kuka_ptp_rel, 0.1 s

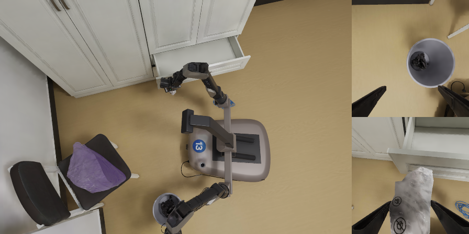R joints 0 86 -55 19 -16 62, 325 -380 459, 18 -27 -95, -89 -45 -5, 71. L joints 52 115 -68 26 -26 34, 237 575 379, 2 -7 -100, 25 -96 7, 95. Camera 250 305 1859, 2 -31 -95, -100 -5 0

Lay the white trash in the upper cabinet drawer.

R: PTP_REL {A1 -6.39, A2 -0.86, A3 -1.25, A4 2.42, A5 3.77, A6 -2.21}
R: GRIP(69.1)
L: GRIP(95.6)
